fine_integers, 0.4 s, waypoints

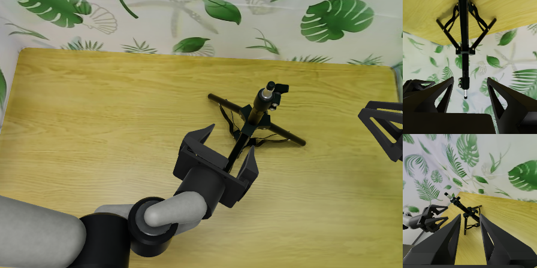R 386 -368 303, 62 74 -26, 54 -64 -55, 37. L 353 -164 251, 79 -42 -45, 49 87 3, 70. Camera 227 -123 696, 30 1 -95, 2 -100 -1
38634,-36821,30312,-19816,-2713,-11284,3711,35333,-16375,25095,5362,19796,-2816,6956

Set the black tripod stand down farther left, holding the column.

38662,-36823,30318,-19820,-2716,-11286,3806,35216,-17780,24681,4984,19915,-2950,7016
